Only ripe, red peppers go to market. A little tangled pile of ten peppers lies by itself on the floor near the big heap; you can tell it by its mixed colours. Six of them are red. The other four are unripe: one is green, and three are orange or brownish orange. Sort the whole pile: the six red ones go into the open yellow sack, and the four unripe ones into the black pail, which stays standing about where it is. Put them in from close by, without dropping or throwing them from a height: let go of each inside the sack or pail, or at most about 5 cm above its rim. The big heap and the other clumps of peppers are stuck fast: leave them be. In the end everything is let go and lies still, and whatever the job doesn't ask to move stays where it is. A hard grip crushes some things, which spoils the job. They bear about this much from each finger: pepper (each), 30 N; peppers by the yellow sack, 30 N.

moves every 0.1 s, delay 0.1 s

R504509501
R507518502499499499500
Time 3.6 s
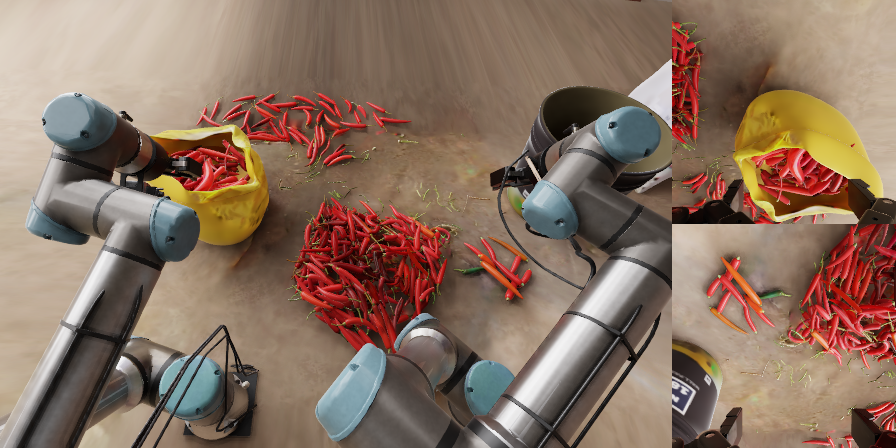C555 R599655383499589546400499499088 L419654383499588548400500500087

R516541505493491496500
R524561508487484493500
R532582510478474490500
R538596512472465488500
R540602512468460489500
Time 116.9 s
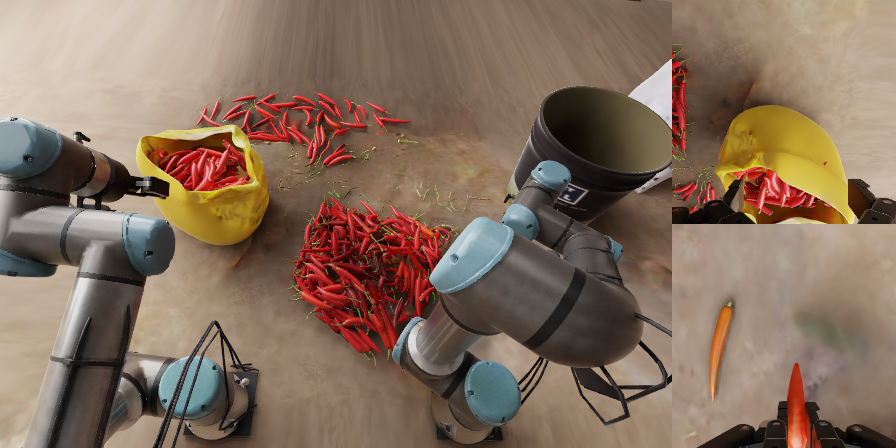C555 R621730389499600500450499414017 L406654370499588548400500500087

R500475500
R500486500
R500492500
R500496500
hold
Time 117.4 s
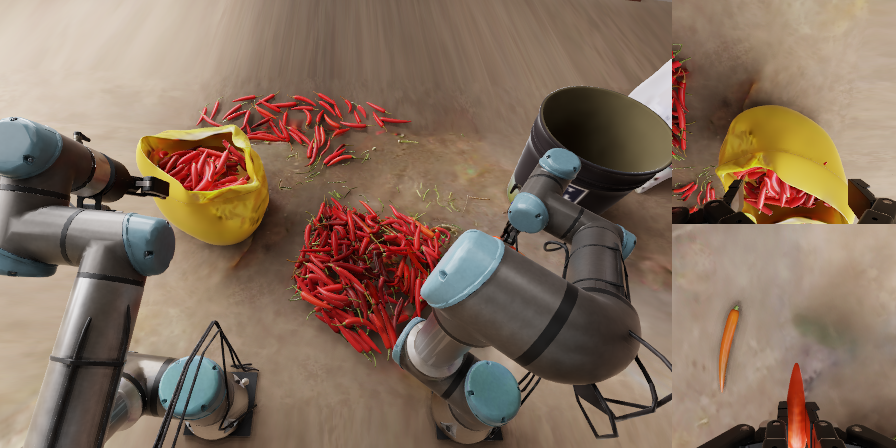C555 R621722389499600500450499414017 L406654370499588548400500500087

hold
hold
R501502500
R501502500
R500502500
R500502499
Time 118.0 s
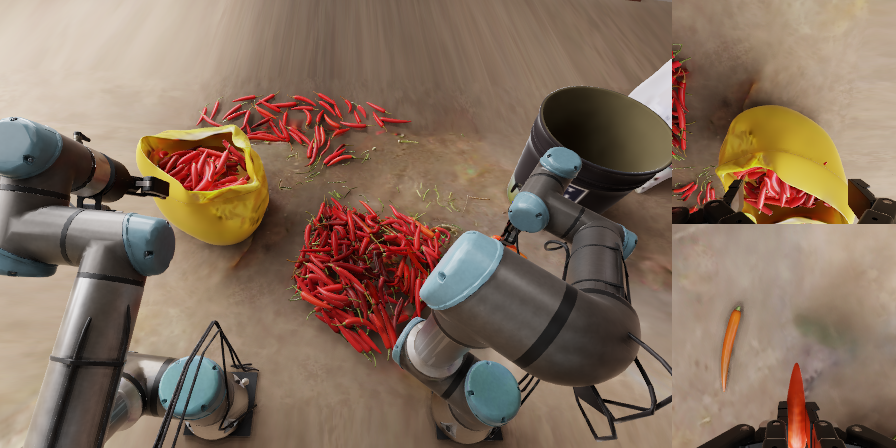C555 R621721389500600500450500414017 L406654370499588548400500500087

hold
hold
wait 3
R502490503
R505480505
R512455512
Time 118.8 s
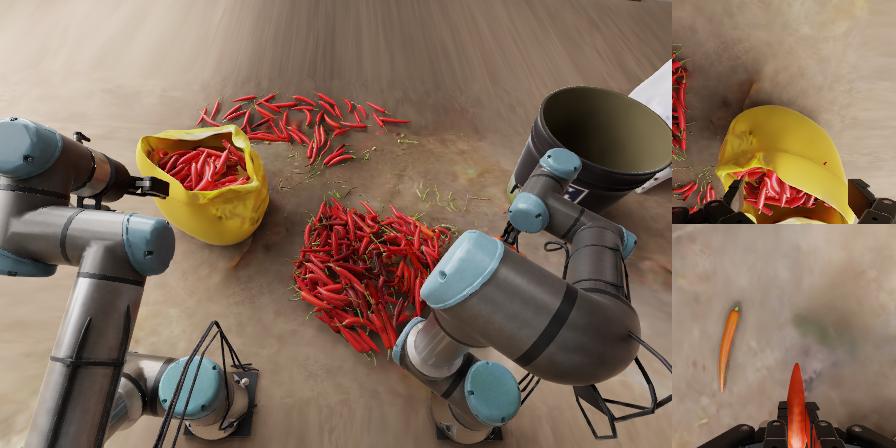C555 R621722389499600500450499414017 L406654370499588548400500500087

R518434518
R524413523
R527400526
R530392528
R532389530
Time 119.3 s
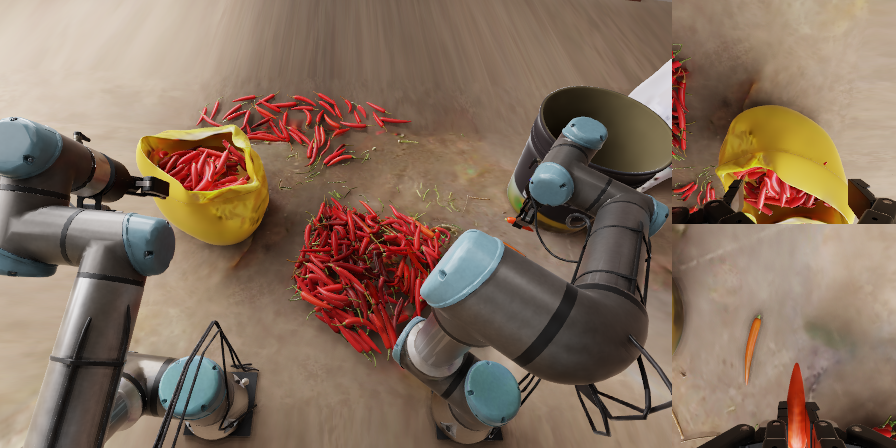C555 R627702394499600500450499414017 L406654370499588548400500500087

R538391535
R543395541
R553407550
R561418558
R571440567
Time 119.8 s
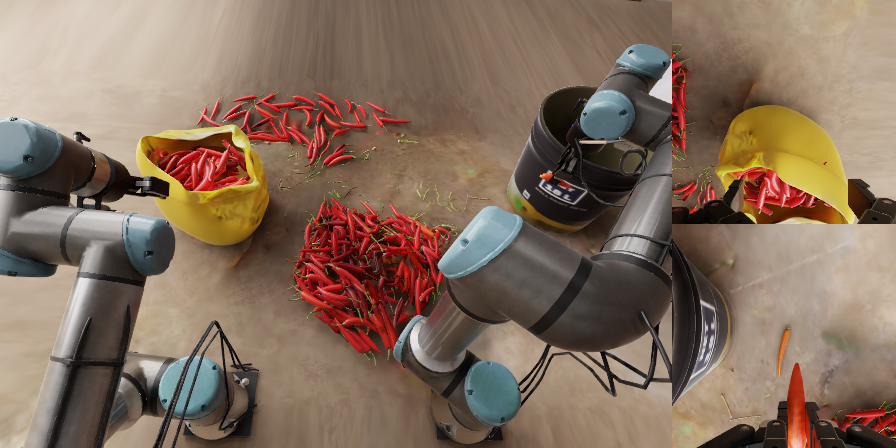C555 R639670406499600500450499414017 L406654370499588548400500500087

R578458573
R583480577
R585497580
R583516578
R579531575
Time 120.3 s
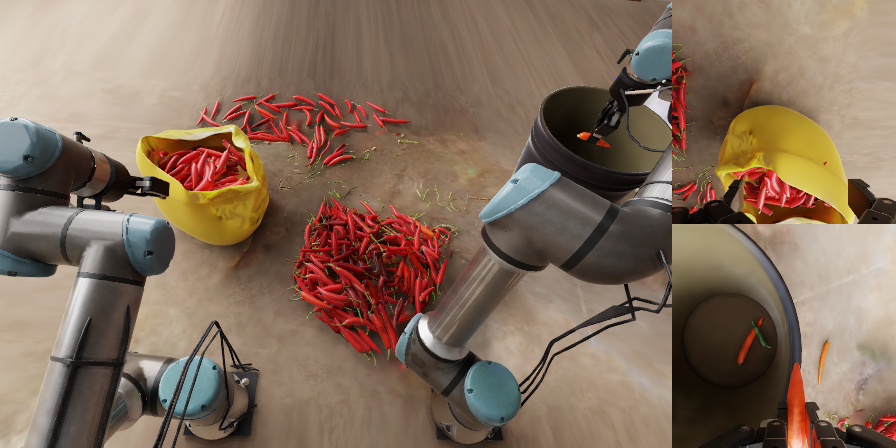C555 R663658427499600500450499414017 L406654370499588548400500500087

R565544561
R551552548
R534549531
R521543520
R511530511
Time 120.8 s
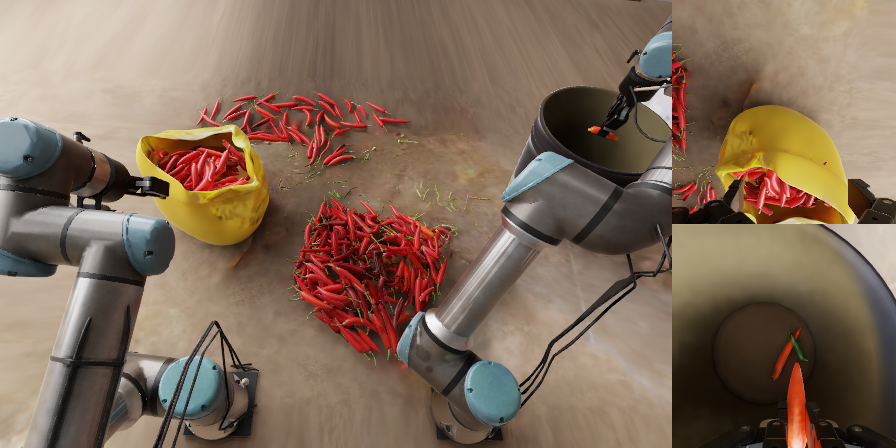C555 R681671444499600500450499414017 L406654370499588548400500500087

R505520505
R503511503
R501506501
R501503501
hold
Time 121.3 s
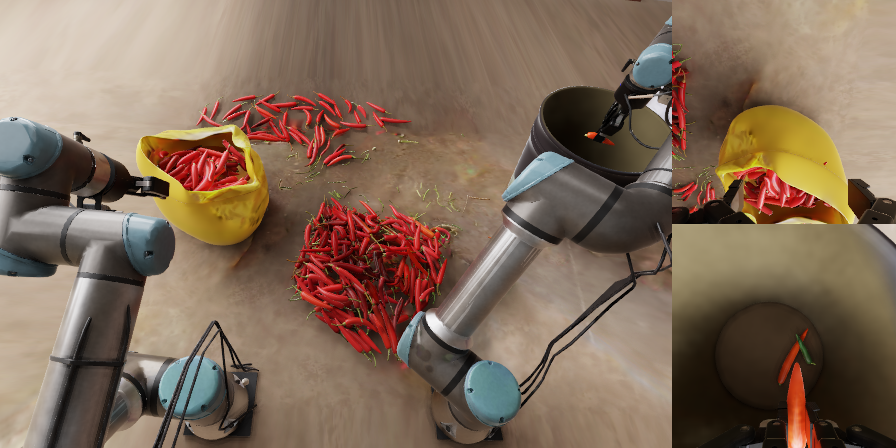C555 R683676446499600500450499414017 L406654370499588548400500500087

hold
hold
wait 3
R500498500500500500518
R500498500500500500518
R499488499500500500518
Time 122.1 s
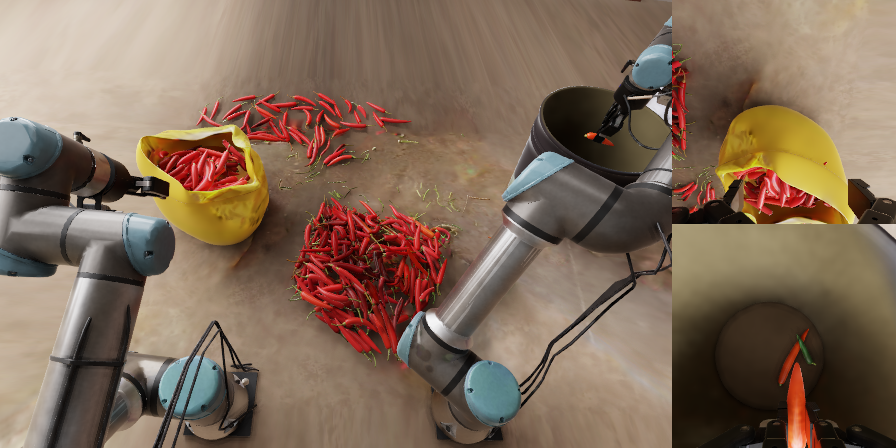C555 R684677446499600500450499414017 L406654370499588548400500500087

R498478498500500500518
R487461485500500500510
R476447472
R459449451
R444451434500502499500
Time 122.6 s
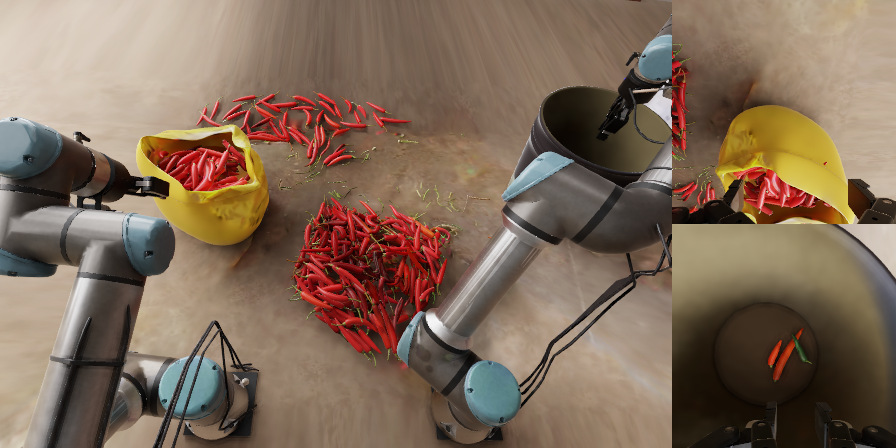C555 R681669443499600499450499414035 L406654370499588548400500500087

R433469421500504499500
R427484413500505499500
R426507412500507500500
R427527413500508500500
R438555426500509500500
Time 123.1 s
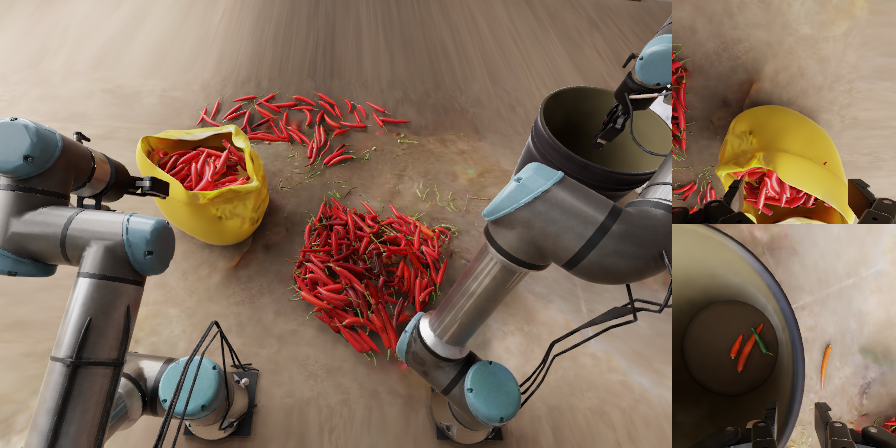C555 R662661421500600499446499416034 L406654370499588548400500500087

R448577439501510500500
R464596457501510500500
R476609472501510500500
R486616483500510500500
R492620491500510500500
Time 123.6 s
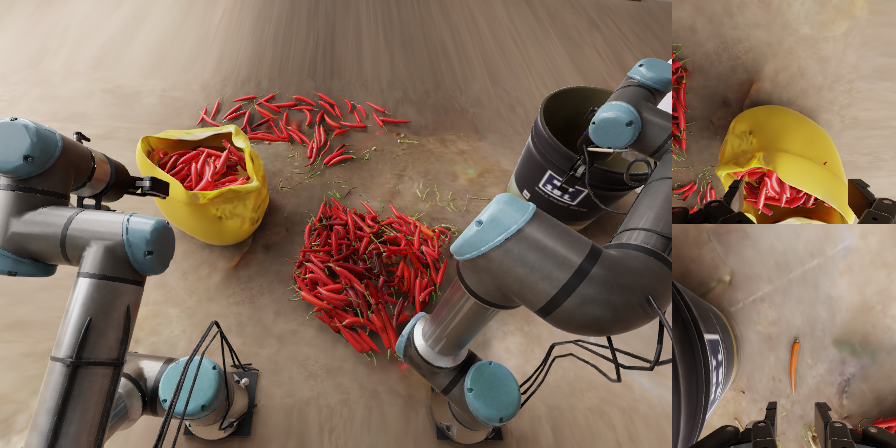C555 R648684405499600500438499421034 L406654370499588548400500500087

R495619494500509500500
R497618496500508500500
R497606497500506500500
R498595498500504500500
R498574498
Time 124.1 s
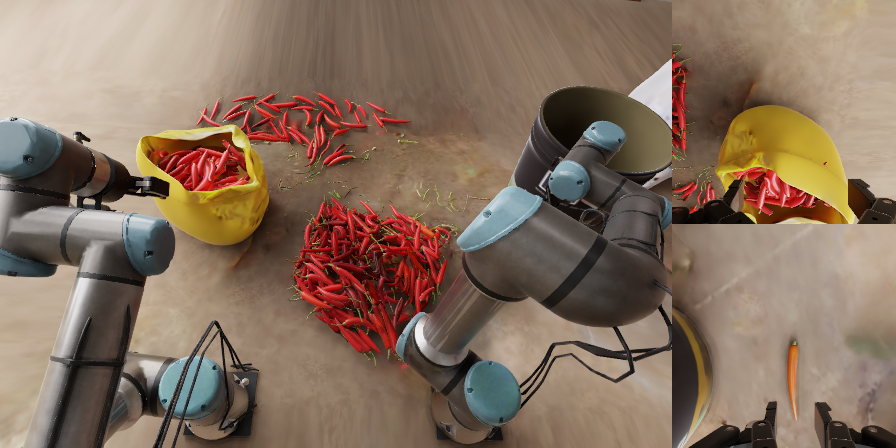C555 R647719404499600500432500427034 L406654370499588548400500500087

R498557498
R498537498
R499523499
R499512499
R499506499
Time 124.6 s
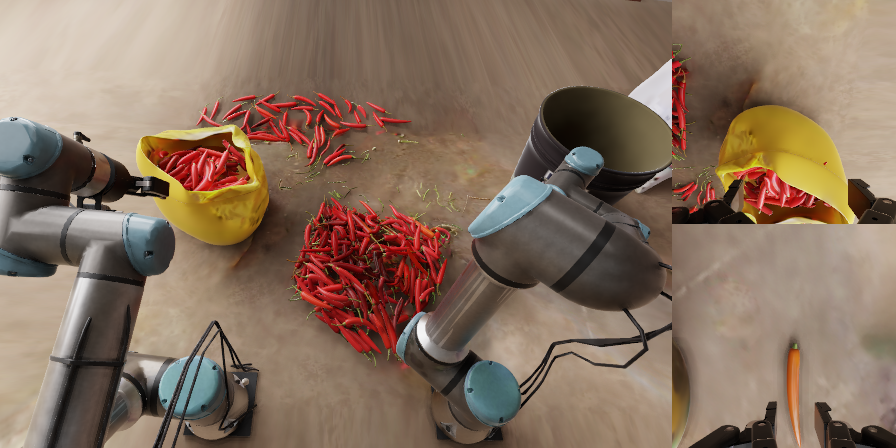C555 R646735403499600500431500428034 L406654370499588548400500500087

R499503499
R499502499
hold
hold
hold
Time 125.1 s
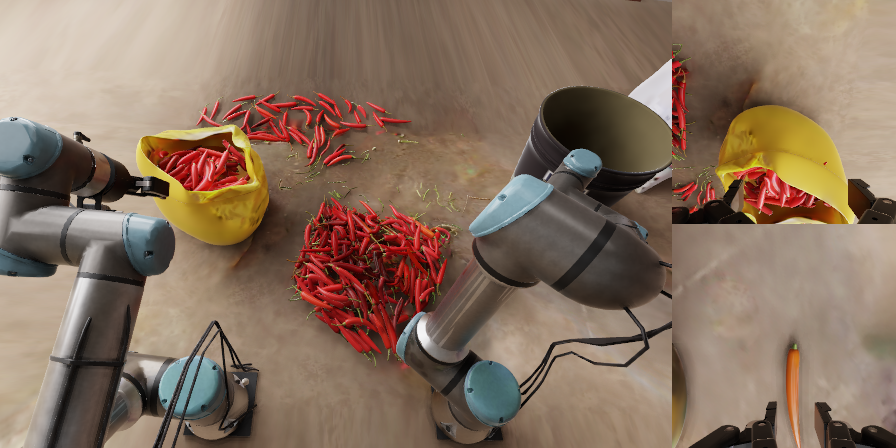C555 R646736403499600500431500428034 L406654370499588548400500500087

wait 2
R500507501
R499515501
R499532501
R499546501500499500500
R499550501
R499550500
R499541500
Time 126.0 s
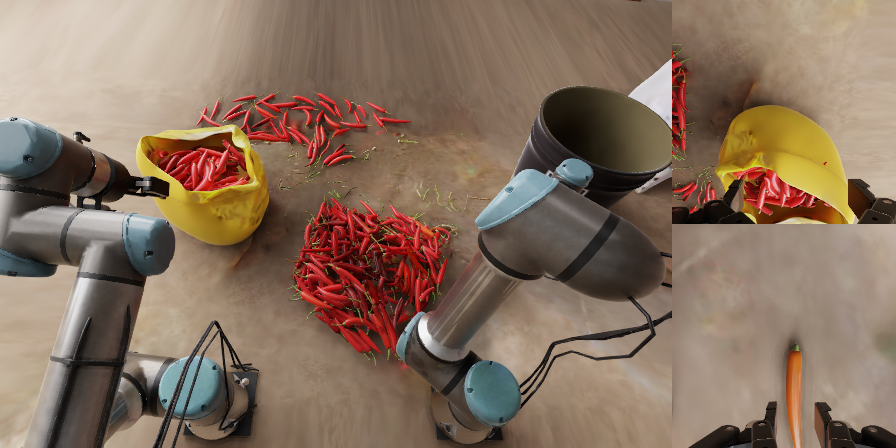C555 R646746403499600500431500428034 L406654370499588548400500500087

R499532500
R499522500
R500514500
R500509500
R500505500
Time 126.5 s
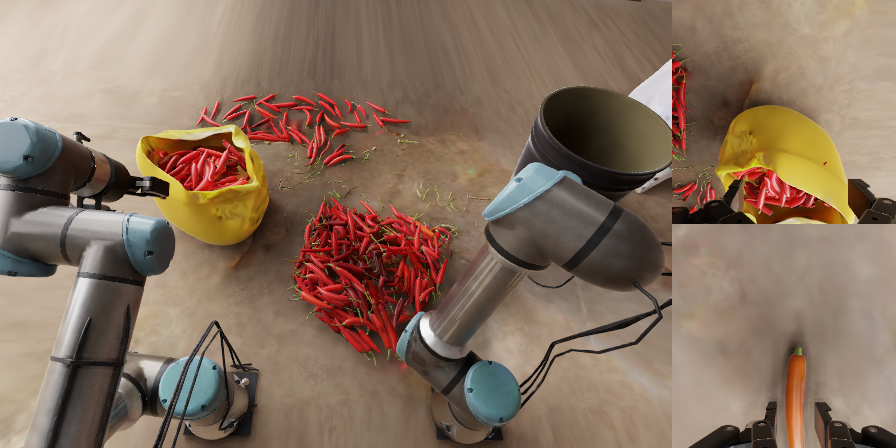C555 R646755403499600500431500428034 L406654370499588548400500500087

R500503500500500500481
R500502500500500500481
R500502500500500500481
hold
R500496500500500500489
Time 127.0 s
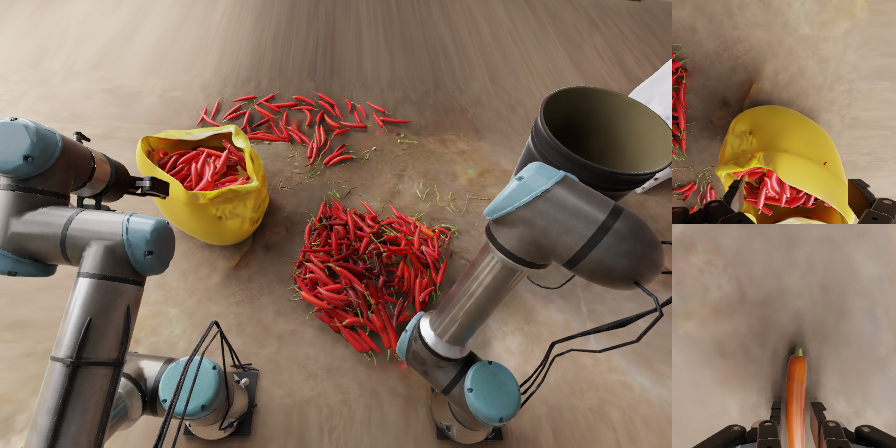C555 R646756403499600500431500428021 L406654370499588548400500500087

R500490500
R500476500
R500462500
R501443501
R501428501
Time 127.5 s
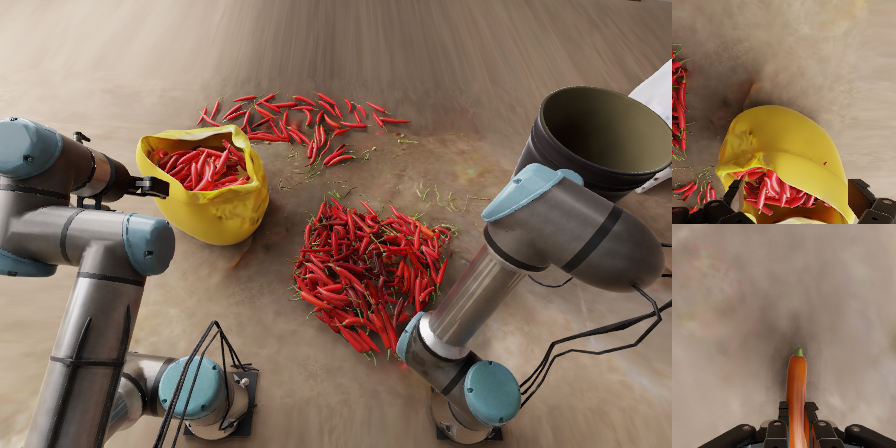C555 R646752403499600500431499428015 L406654370499588548400500500087

R501420501
R500416501
R500428500
R500441500
R500459500
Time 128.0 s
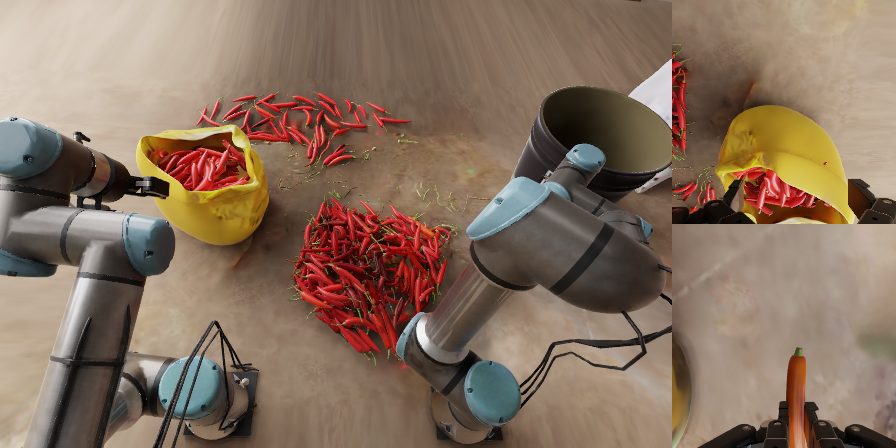C555 R646730403499600500431499428015 L406654370499588548400500500087

R500474500
R500485500
R500491500
R500495501
R500496501
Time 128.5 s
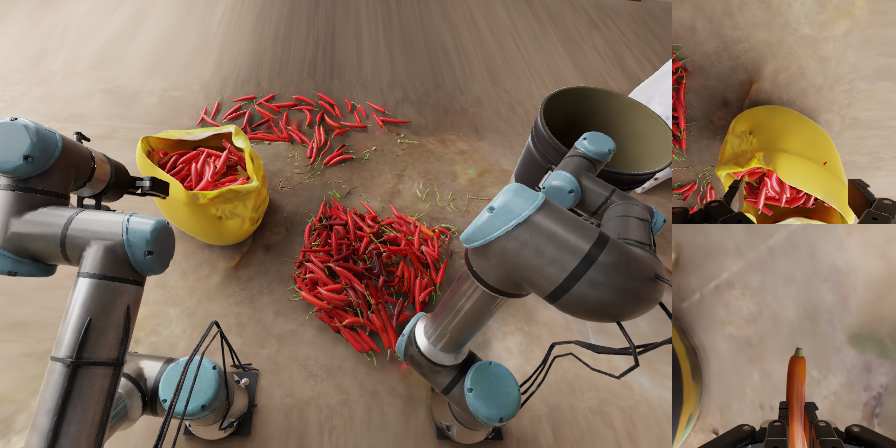C555 R646723403499600500431499428015 L406654370499588548400500500087

hold
hold
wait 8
R500491499
R500480499
R500454499
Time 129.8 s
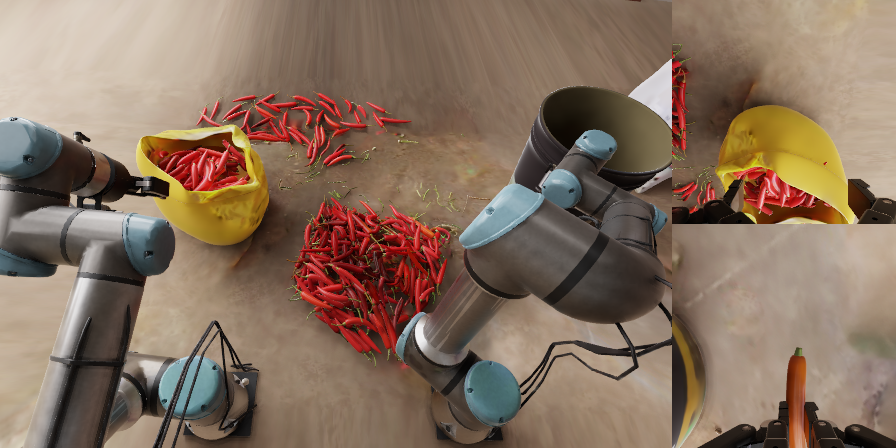C555 R646721403499600500431500428015 L406654370499588548400500500087

R501428500
R501406500
R501391500
R503383503
R505379505
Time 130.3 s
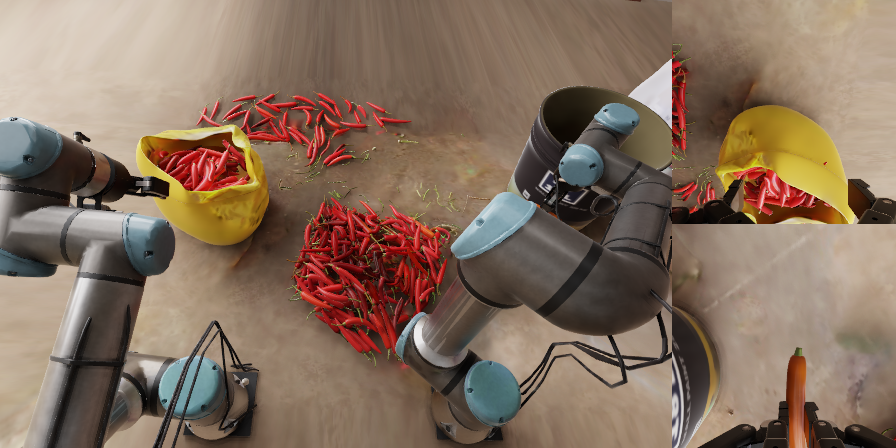C555 R646701404499600500431499428015 L406654370499588548400500500087

R517384519
R528391532
R544413551
R556434566
R566459577
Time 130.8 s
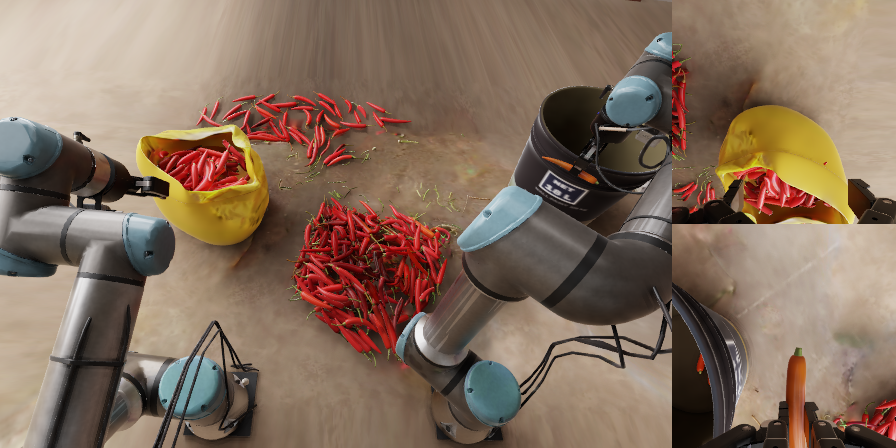C555 R653668411499600500431499428015 L406654370499588548400500500087

R572479585
R573502585
R571520583
R558537568
R545549553
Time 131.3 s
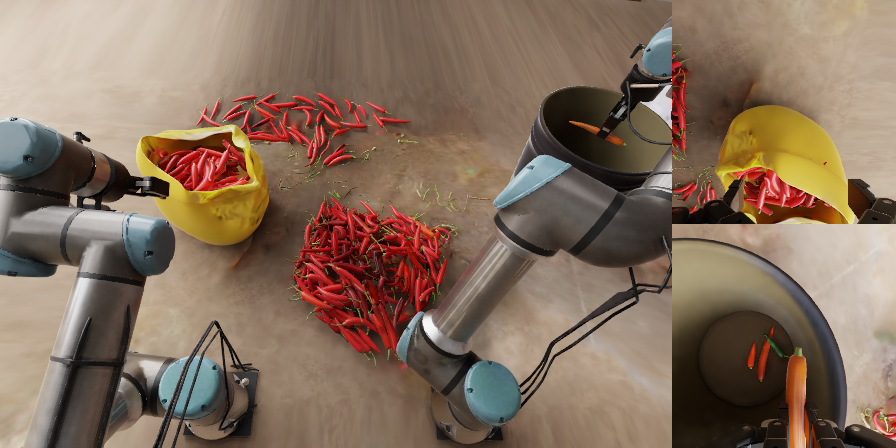C555 R674662435499600500431499428015 L406654370499588548400500500087

R529548534
R518543521
R509529511
R504519505
R502511502
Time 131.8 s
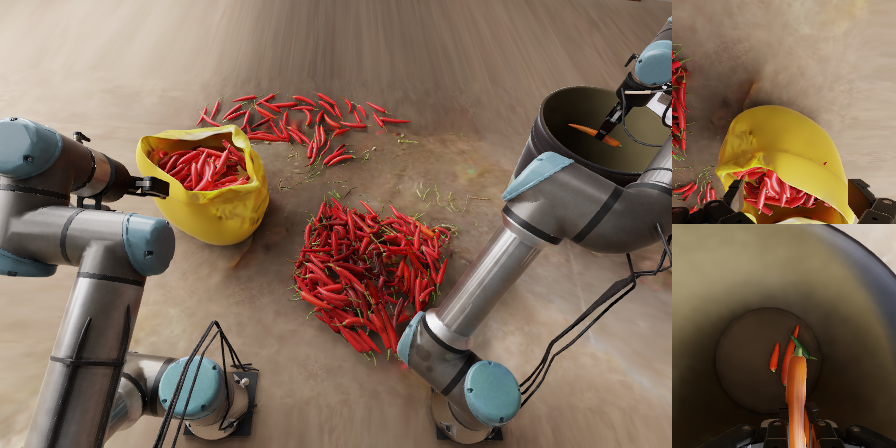C555 R683675446499600500431500428015 L406654370499588548400500500087

R501505501
R500503500
hold
hold
hold
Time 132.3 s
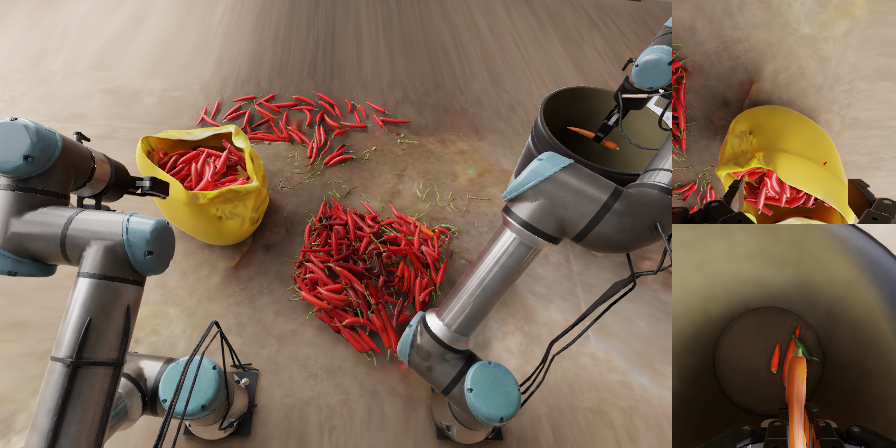C555 R684677446499600500431499428015 L406654370499588548400500500087

hold
R500498500
R500498500
R500498500
R500498500
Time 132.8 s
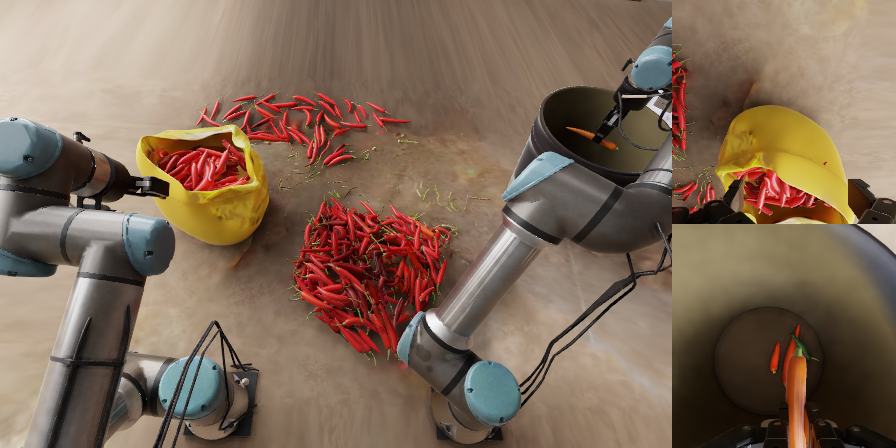C555 R684677446499600500431499428015 L406654370499588548400500500087

hold
hold
hold
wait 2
R500500500500500500517
R500499500500500500517
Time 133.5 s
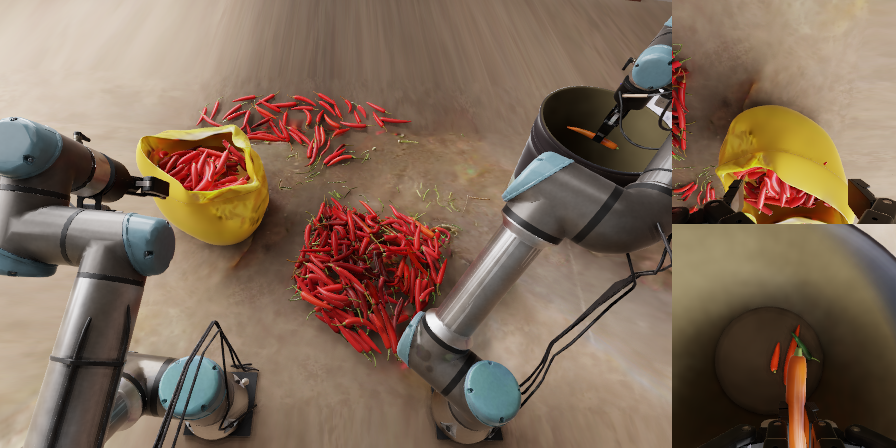C555 R684677446499600500431500428015 L406654370499588548400500500087

R500489500500500500517
R500479500500500500517
R500463500500500500510
R500451500
R500452500499500500540
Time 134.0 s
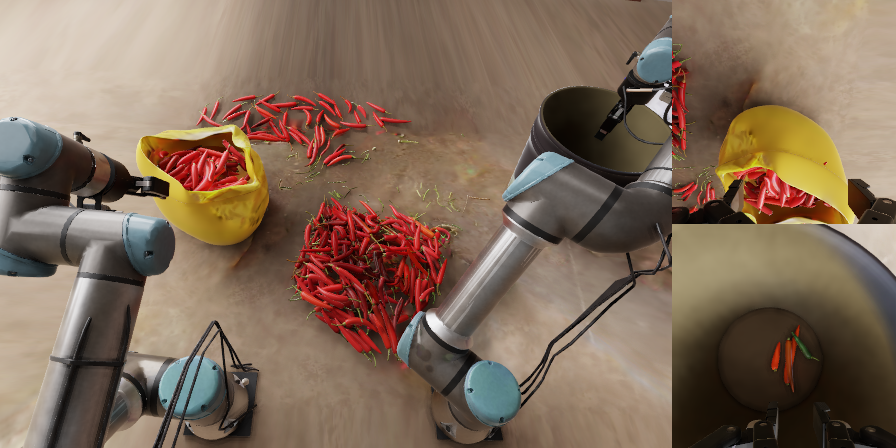C555 R684672446500600500431500428033 L406654370499588548400500500087

R500457500499500500540
R500471500499500500540
R500483500500500500540
R500492500500500500540
R500498500500500500534
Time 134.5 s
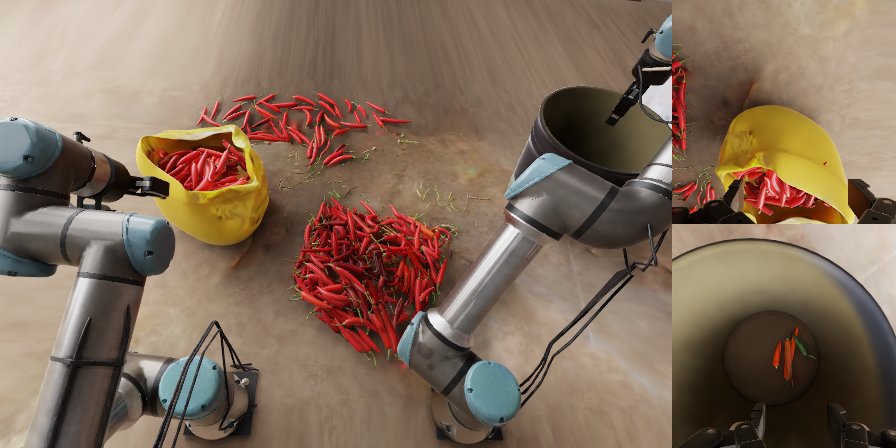C555 R684660446500600500431500428061 L406654370499588548400500500087

R500501500500500500519
R500502500500500500515
R500502500500500500512
hold
hold
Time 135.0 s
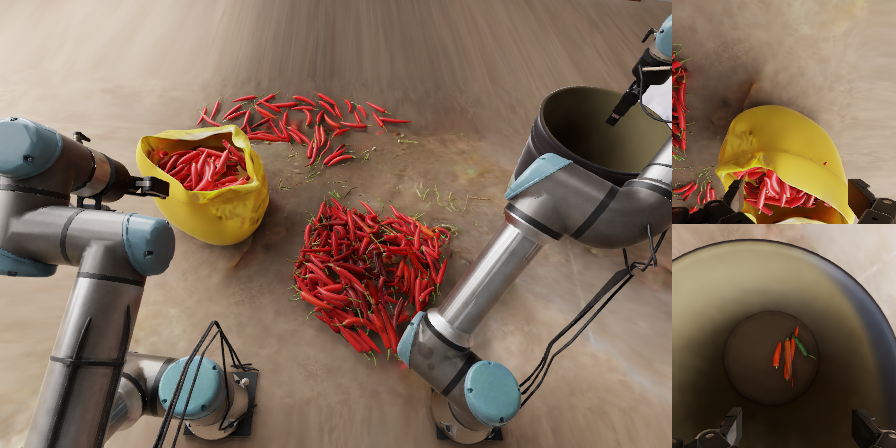C555 R684660446500600500431500428088 L406654370499588548400500500087

hold
hold
hold
hold
hold
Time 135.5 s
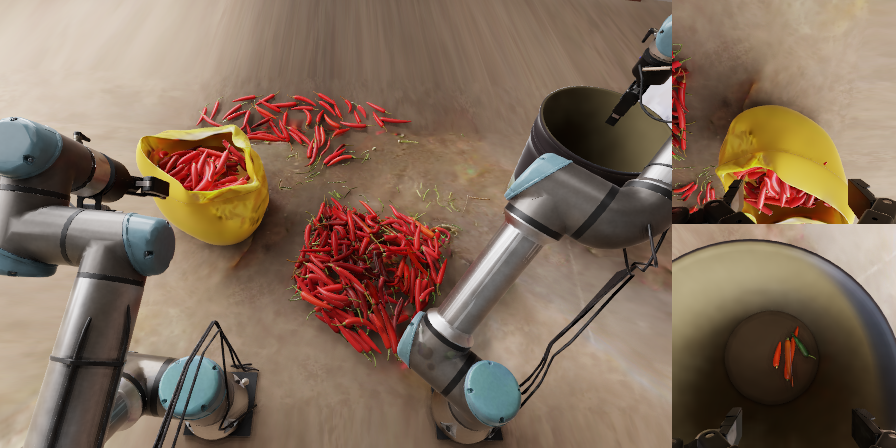C555 R683659446500600500431500428088 L406654370499588548400500500087

hold
hold
hold
hold
hold
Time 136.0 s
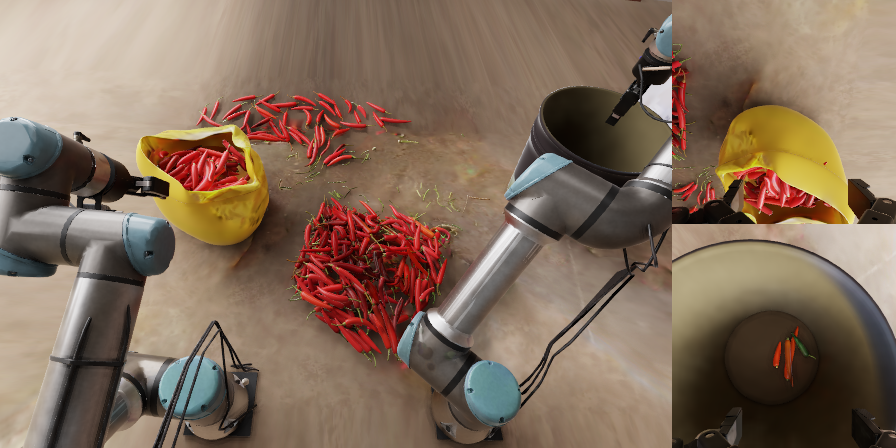C555 R683659446500600500431500428088 L406654370499588548400500500087

hold
hold
hold
hold
hold
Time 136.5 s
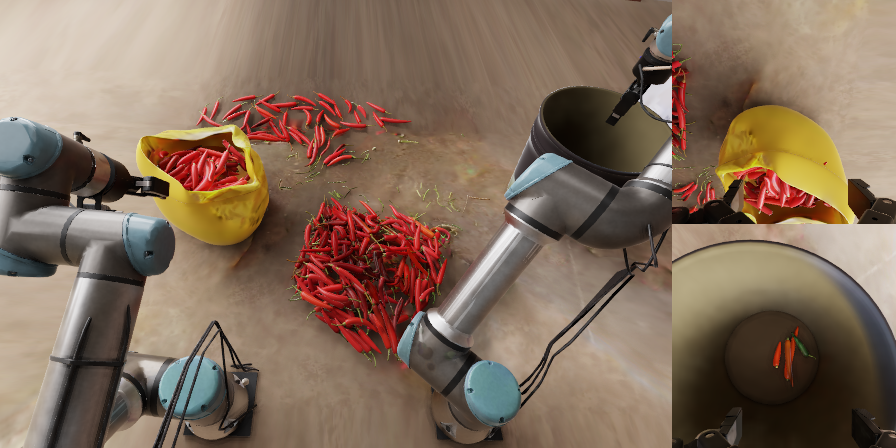C555 R683659446500600500431500428088 L406654370499588548400500500087

done
